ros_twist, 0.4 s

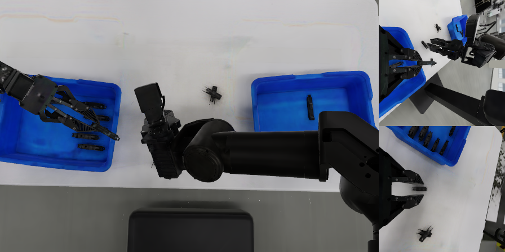R 439 90 55, 45 14 -88, 32 -95 0, 29. L 404 242 144, -38 -70 -61, -87 49 -1, 13. Camera 300 8 851, 14 0 -99, 2 -100 0

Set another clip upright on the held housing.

right_twist: {linear: {x: -0.002, y: 0.001, z: -0.008}, angular: {x: 0.02, y: -0.01, z: 0.03}}
right_gripper: {position: 0.030}
left_twist: {linear: {x: -0.002, y: 0.004, z: -0.001}, angular: {x: 0.02, y: 0.00, z: -0.01}}
left_gripper: {position: 0.000}
